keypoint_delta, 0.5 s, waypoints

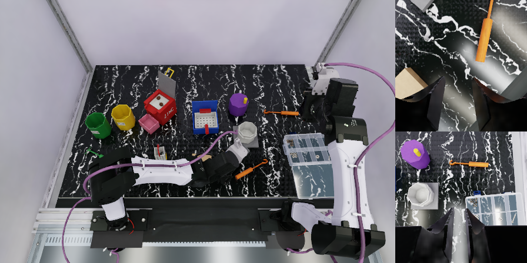R 340 664 471, 0 58 81, 100 0 0, 11. L 101 882 349, 52 71 48, 65 3 -76, 38. Camera 952, -1 86 51, 100 1 0

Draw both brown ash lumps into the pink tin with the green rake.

R500500500504500500495500500 L377502451425484601378480538
